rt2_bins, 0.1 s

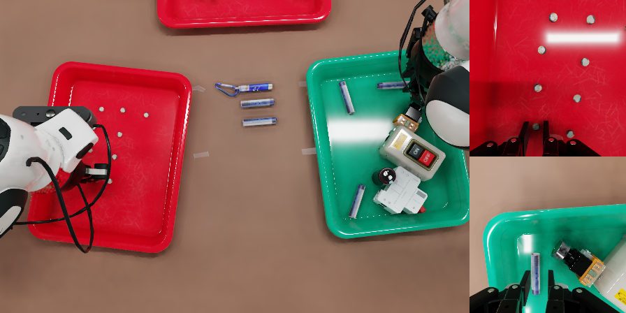R 549 -319 57, -1 -1 -100, -100 -2 1, 24. L 393 273 17, 0 0 -100, -2 -100 0, 21. Camera 307 -18 865, 14 2 -99, -2 -100 -2

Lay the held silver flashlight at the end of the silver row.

0 128 128 127 128 128 128 187 128 128 128 128 128 128 197
